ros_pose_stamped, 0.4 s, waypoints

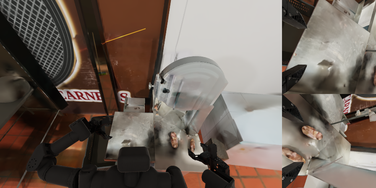R 265 -428 670, 74 34 -58, 39 -92 -3, 108. L 363 225 620, 21 -42 -88, -93 -38 -4, 102. Camera -72 -46 1602, 67 3 -74, 4 -100 0
right_pose: {position: {x: 0.2646, y: -0.4277, z: 0.6701}, orientation: {x: -0.873, y: -0.171, z: -0.445, w: 0.106}}
right_gripper: {position: 0.1080}
left_pose: {position: {x: 0.3633, y: 0.2254, z: 0.6197}, orientation: {x: 0.802, y: -0.545, z: 0.213, w: 0.118}}
left_gripper: {position: 0.1022}

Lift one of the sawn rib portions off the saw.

left_pose: {position: {x: 0.3323, y: 0.0691, z: 0.6523}, orientation: {x: 0.680, y: -0.660, z: 0.290, w: 0.131}}
left_gripper: {position: 0.1029}
